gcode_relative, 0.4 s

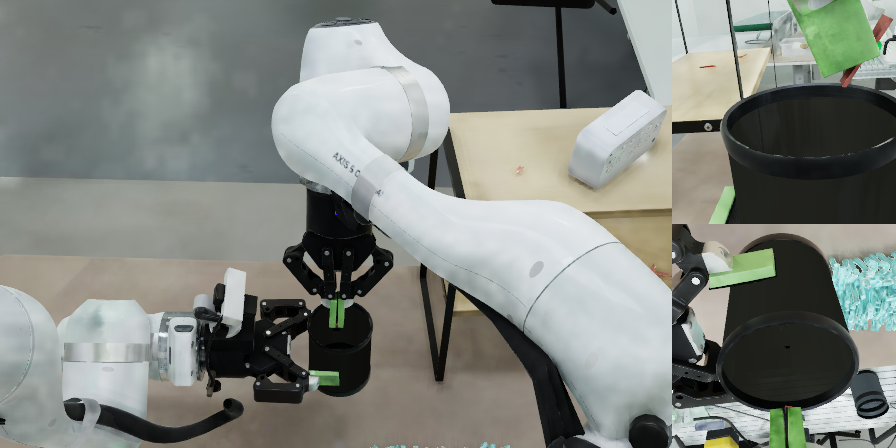R 454 18 263, -38 0 -93, -2 -100 1, 3. L 464 17 179, 4 -100 -3, -100 -4 0, 80. Camera -196 -6 1075, 70 3 -71, 4 -100 0

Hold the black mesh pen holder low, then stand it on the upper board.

T1 G91 G1 X-0.2 Y-0.8 Z-21.8 A0.2 B-0.2 C0.0 S0.0
T2 G91 G1 X1.0 Y0.0 Z1.9 A-0.4 B0.0 C0.2 S39.6
